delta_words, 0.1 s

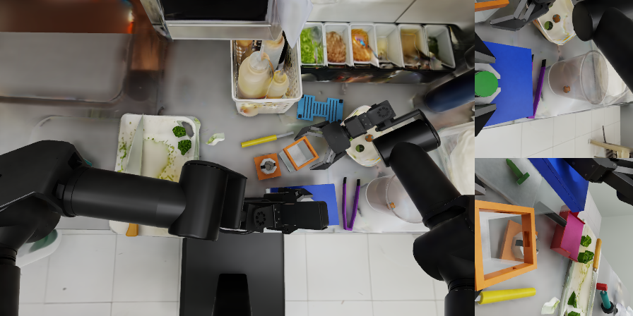R 194 649 102, -78 49 -39, -45 0 90, 84. L 174 569 -40, 77 64 4, 6 0 -100, 44. Camera 707, 1 99 14, 100 -1 0

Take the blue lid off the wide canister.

R left 2 up 1 away 4 tipaway 0 open 11 L up 11 tipaway 0 close 13
